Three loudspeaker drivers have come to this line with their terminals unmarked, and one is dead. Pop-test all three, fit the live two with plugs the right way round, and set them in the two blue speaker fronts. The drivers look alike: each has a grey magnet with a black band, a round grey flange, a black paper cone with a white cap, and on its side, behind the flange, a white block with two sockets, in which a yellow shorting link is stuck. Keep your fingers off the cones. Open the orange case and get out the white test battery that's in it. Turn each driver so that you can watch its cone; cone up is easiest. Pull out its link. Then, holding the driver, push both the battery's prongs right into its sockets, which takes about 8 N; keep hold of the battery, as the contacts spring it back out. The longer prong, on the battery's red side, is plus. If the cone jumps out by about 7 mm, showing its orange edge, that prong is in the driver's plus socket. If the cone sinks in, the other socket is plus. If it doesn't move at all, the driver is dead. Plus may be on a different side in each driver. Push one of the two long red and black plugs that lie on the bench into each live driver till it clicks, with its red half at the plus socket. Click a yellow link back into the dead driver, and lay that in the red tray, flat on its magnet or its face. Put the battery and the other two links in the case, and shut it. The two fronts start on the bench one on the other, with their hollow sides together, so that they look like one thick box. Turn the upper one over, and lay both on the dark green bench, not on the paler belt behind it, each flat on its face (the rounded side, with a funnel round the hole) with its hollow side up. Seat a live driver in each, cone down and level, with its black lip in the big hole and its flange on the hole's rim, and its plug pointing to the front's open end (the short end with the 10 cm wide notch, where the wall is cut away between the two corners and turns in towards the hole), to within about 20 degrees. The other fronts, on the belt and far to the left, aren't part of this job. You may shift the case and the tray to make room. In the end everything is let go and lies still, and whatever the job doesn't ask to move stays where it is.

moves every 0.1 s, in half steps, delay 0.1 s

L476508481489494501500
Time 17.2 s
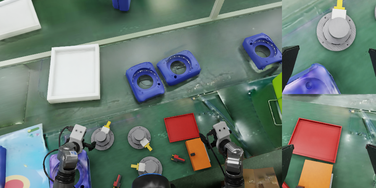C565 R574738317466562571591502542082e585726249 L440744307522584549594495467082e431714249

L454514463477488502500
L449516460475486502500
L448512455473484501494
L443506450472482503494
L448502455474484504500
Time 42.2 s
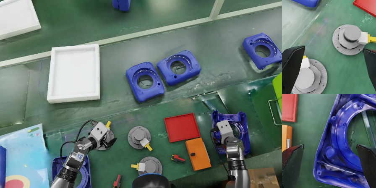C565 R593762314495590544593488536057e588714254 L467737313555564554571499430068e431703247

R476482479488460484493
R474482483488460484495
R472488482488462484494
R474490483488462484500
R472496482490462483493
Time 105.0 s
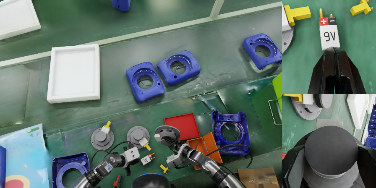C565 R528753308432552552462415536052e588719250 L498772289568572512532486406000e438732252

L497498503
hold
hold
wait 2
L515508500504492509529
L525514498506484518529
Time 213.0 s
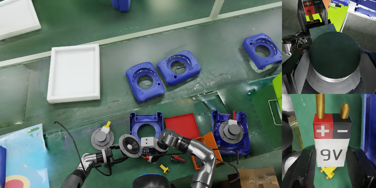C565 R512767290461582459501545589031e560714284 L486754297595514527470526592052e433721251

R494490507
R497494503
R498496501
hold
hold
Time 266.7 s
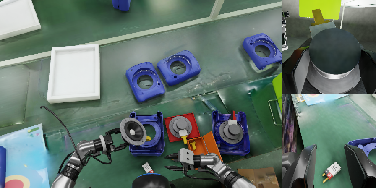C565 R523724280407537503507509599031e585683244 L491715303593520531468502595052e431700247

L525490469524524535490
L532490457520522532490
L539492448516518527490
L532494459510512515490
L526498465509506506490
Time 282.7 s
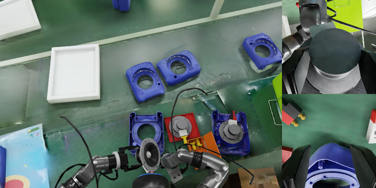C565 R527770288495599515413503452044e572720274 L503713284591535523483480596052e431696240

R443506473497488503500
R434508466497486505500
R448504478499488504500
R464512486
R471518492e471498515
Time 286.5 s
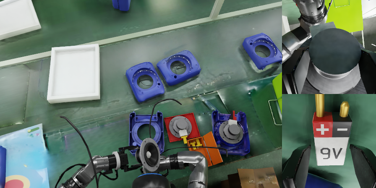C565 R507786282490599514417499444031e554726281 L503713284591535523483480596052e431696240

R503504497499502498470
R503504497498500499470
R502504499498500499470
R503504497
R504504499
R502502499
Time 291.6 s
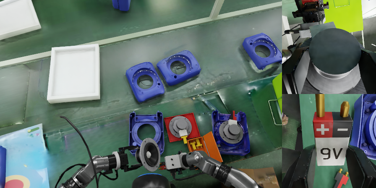C565 R527749280437578494487496599031e588697254 L503713284591535523483480596052e431696240

R495452505483534510490
R480432507490520506490
R463414509495508503490
R472440503
R493478496494504498490
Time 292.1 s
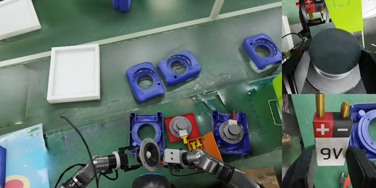C565 R522734281432574498501503600031e587693254 L503713284591535523483480596052e431696240

R506500502496506499490
R503498505
R503496505
R503496505
R501496504
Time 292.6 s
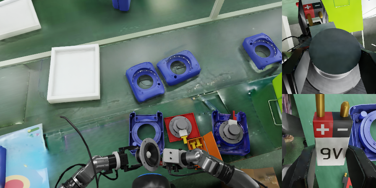C565 R523734281433574499504505600031e587693255 L503713284591535523483480596052e431696240

hold
hold
hold
hold
R503498503499500498490
R505496505497500495490
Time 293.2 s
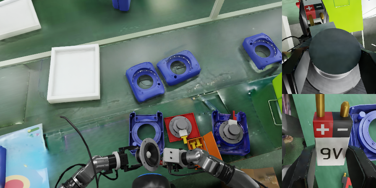C565 R523734282433574499504505600031e587693255 L503713284591535523483480596052e431696240

R499490504
R491484502
R489484501
R489486501
R489486501499502502490 L501502498
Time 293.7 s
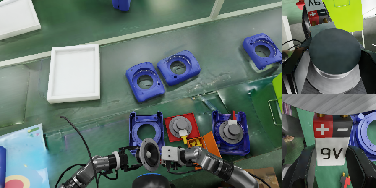C565 R521731282435576498504506600031e586694259 L503713285591535524483480596052e431696240

R487484503 L501504496498500501490
R485484500501498504490 L502506494
R487486501503496505490 L502508494
R485484502502496507490 L502508492496504501490
R482480504504496507490 L502510492495504503490
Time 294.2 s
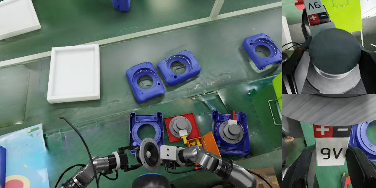C565 R520729283435576498505506600031e585694261 L503713285590535525482479596052e431696239

R479476503506496508490 L502512492495504503490
R481478503506496510490 L503514490493504502490
R483480502504496509490 L503514490493504502490
R483482502504496509490 L503512490493504502490
R483482502506496510490 L503514490493504502490
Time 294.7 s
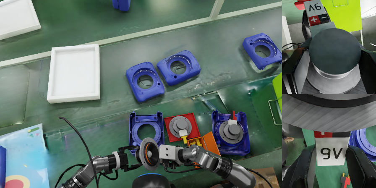C565 R519728283435576499505506600031e584694262 L503713285591534525482479596052e431696239

R485484502506496508490 L502514492493504502490
R485484502506494508490 L502514492495504503490
R487486503504496507490 L502512492495502503490
R487488501504496507490 L502512492495502503490
R489488501504496507490 L502512492495502503490
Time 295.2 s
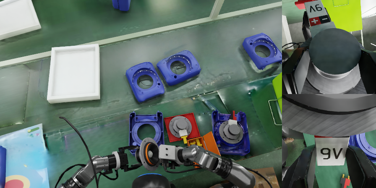C565 R519728283435576499505506600031e584694262 L503713285591534524482480596052e431696239

R489488501504496507490 L502512492495504503490
R489488501504496507490 L502512492495504503490
R489488503505496505490 L502512492495502503490
R489488503505496505490 L502512492495502503490
R489488503505496505490 L502512492495502503490
R489488501504496507490 L502512492493502502490
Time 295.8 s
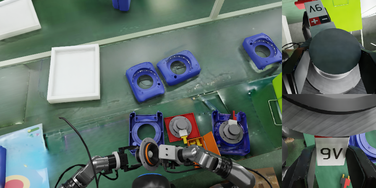C565 R519728283435576498505506600031e584694262 L503713285591534525482479596052e431696239

R489488501504496507490 L502512492493504502490
R487488501504496507490 L502512492493504504490
R489488503505496505490 L502512492495502505490
R489488503505496505490 L502512492495502503490
R489488503504496507490 L502512492495502503490
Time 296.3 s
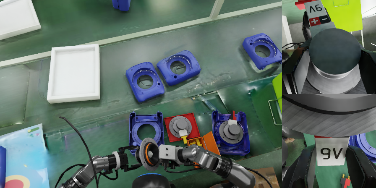C565 R519728283435576498504506600031e584694262 L503713285591534524482479596052e431696239

R489488503504498507490 L502512492495502503490
R489488503504498507490 L502512492495502503490
R489488503504498507490 L502512492495504503490
R487488501504496507490 L502512492495504503490
R498500499501498502490 L501504498498502501490
R509512498500500500490 L498498501498500499490
R511514499
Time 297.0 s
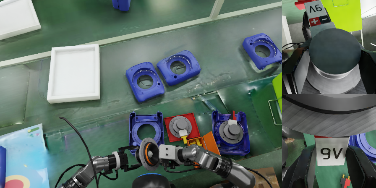C565 R519728283434575498504507600031e585694261 L503713285591534524482480596052e431696239

R515518498
R517522498
R519522499
R516520500
R517520498
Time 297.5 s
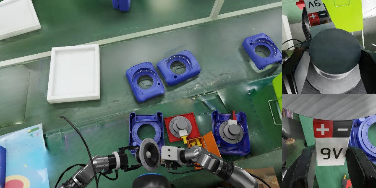C565 R520730282432573498503506600031e586694258 L503713284591534523483480597052e431696240

R521524499500502494490
R523526498498504491490
R521524499498504491490
R515518498498502493490
R511514497498502493490
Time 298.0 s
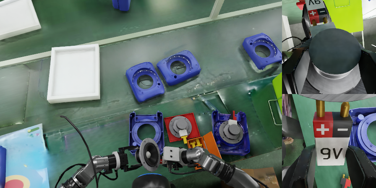C565 R522732282432573499503505600031e587693255 L503713284591535523483481597052e431696240

R511514497496502493490
R511514497496504493490
R513514497496504493490
R511512497498502493490
R507508498
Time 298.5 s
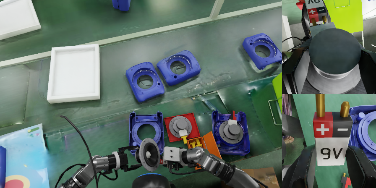C565 R523733282433574498504506600031e587693255 L503713284591535523483481597052e431696240

R504504499
hold
hold
hold
R511516505492512498490
R524530510486524498490
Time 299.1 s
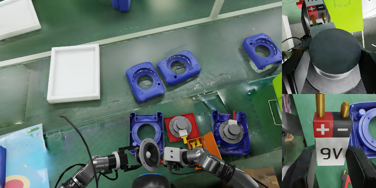C565 R524735282434575498505507600031e587692254 L503713284591535523483481597052e431696240

R537538518483534495490
R541534523483536495490
R547534525481538495490
R555536525479538492490
R564538523480538491490
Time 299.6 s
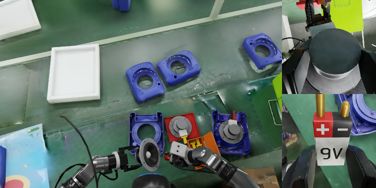C565 R533743286439579504530518594031e587692252 L503713284591535523483481597052e431696240

R569540522478536488490
R548528515486524490490
R548528513487522488490
R559534513485524486490
R551528511487522488490
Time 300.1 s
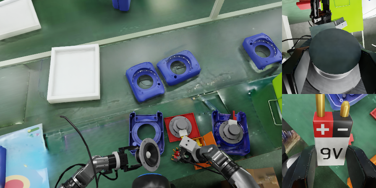C565 R547751290448585506553527580031e588693252 L503713284591535523483481597052e431696240

R553530510487522486490
R560536509483524485490
R549530509487520486490
R554532506486522484490
R561536506483524479490
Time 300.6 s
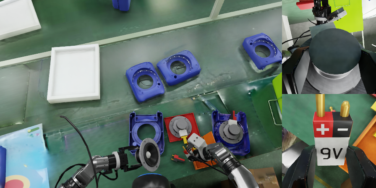C565 R557758291456590504567530568031e588696254 L503713284591535523483481597052e431696240

R567544505480528474490
R564540502480526474490
R546526500487518480490
R537524500489516480490
R532524498491516481490
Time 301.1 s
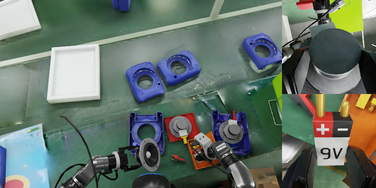C565 R569767291472596496582526551031e587702259 L503713284591535523483481597052e431696240

R528524497490516483490
R521512499493512488490
R513512499494508490490
R506512500496508493490
R505514497494508492490
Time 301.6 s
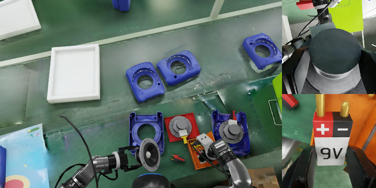C565 R573771290482598492588520544031e586705261 L503713284591535523483481597052e431696240

R503512497495508495490
R505512497496506493490
R505512497496506493490
R502508499495504495490
hold
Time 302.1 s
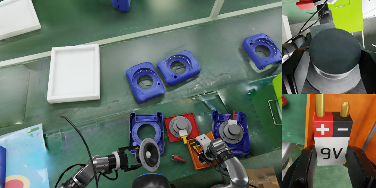C565 R574775290487599489591516539031e585708262 L503713284591535523483481597052e431696240

hold
R499496504
R497496503
R498498501
hold
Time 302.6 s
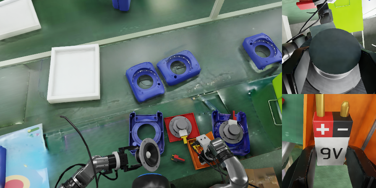C565 R575775289488599488591515538031e585708263 L503713284591535523483481597052e431696240

hold
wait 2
R501516502501500502490
R502528501503500503490
R504536499
R508530492
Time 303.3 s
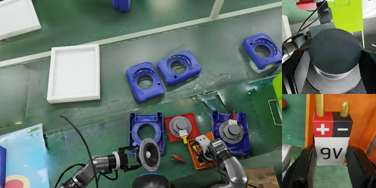C565 R574778289485598489591518538031e585709263 L503713284591535523483481597052e431696240

R506524491
R507518487
R504512491
R502514494
R502516494
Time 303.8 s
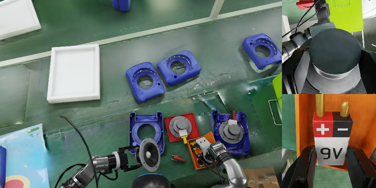C565 R575781288486598490591517538031e585711262 L503713284591535523483481597052e431696240

R502520494
R504518493
R505512495
R507508496
R505506497
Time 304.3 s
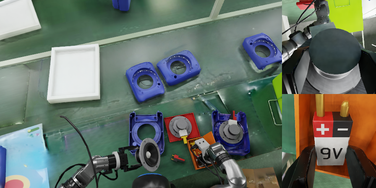C565 R574784288485598490591518538031e585712262 L503713284591535523483481597052e431696240

R505506495
R503506495
R503504495
R503504497
R503504497
R503502497
R501502496
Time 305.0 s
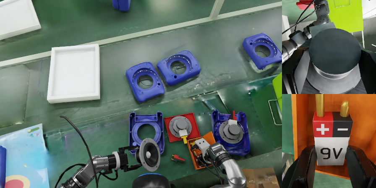C565 R574784287485598490591518538031e585713262 L503713284591535523483481597052e431696240

R501502496
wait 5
R501502498501500498514
R501502498501500498508
R501502498500502500506
R495496505
R495496505
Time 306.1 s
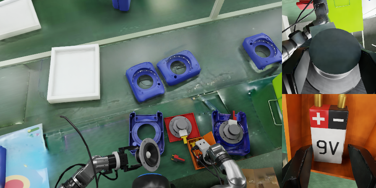C565 R575785286488599490591515538039e585712261 L503713284591535523483481597052e431696240

R497496505
R497460505
R499426504
R499422502502484501500
R497438497501468502500
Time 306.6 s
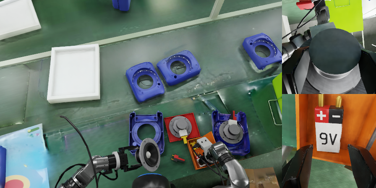C565 R575775288487599491591516539039e586707260 L503713284591535523483481597052e431696240

R504448501502456501500
R517448507505454497500
R522446512505454497500
R525444515505454495500
R528444518505452495500
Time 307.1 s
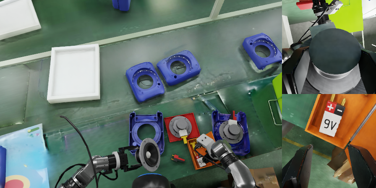C565 R577763290488599491575515564039e587699258 L503713284591535523483481597052e431696240

R532446521505452495500
R535452524505452497500
R538456527505454497500
R540466527507454496495
R540472529507454496495
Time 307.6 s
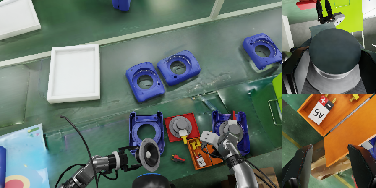C565 R583752295491599492545511589037e587694256 L503713284591535523483481597052e431696240

R538484529507454496500
R538492529507456496500
R533502525507454498500
R531510523507454498500
R528520518507454498500
